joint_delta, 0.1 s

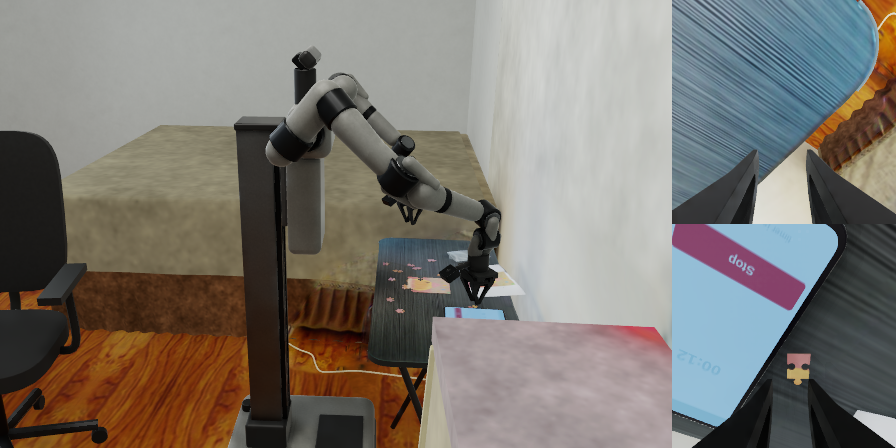R joints -47 19 -60 -60 -110 -66 -13, 501 -135 29, 1 -1 -100, -44 90 -1, 22. L joints -34 86 -59 -110 -45 -27 -45, 346 343 82, 1 0 -100, -58 81 -1, 30. Torso joints 648. Base. Camera 214 -1732 822, -5 94 -34, 100 6 0

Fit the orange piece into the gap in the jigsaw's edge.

R502499500500500502501499 L500500500500500500500499 B500500500
